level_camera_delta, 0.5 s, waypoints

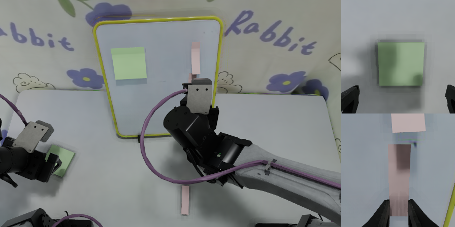R 55 561 278, -3 44 90, 100 2 2, 18. L -343 643 137, 9 97 24, 94 0 -34, 89. Camera 728, 0 92 38, 100 0 0

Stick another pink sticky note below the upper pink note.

R503525484498500497482 L500500500500500500501
